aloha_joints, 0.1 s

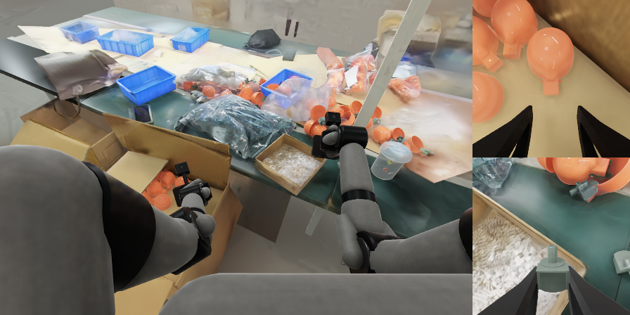R joints -6 -6 10 -94 -5 61 -4, 640 -229 89, 64 -4 -77, -12 -99 -5, 25. L joints -12 -15 30 -45 -14 13 9, 585 246 -82, 61 27 -75, 40 -92 -1, 40. Torso joints 660. Base. Camera 65 62 650, 69 0 -72, 0 -100 0
[-0.202, -0.266, 0.527, -0.782, -0.236, 0.220, 0.157, 0.44, -0.103, -0.108, 0.169, -1.633, -0.093, 1.056, -0.063, 0.28, 0.660, 0.000, 0.000, 0.000]

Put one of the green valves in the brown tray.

[-0.202, -0.266, 0.527, -0.782, -0.236, 0.220, 0.157, 0.44, -0.115, -0.144, 0.167, -1.597, -0.104, 1.039, -0.033, 0.00, 0.660, 0.000, 0.000, 0.000]
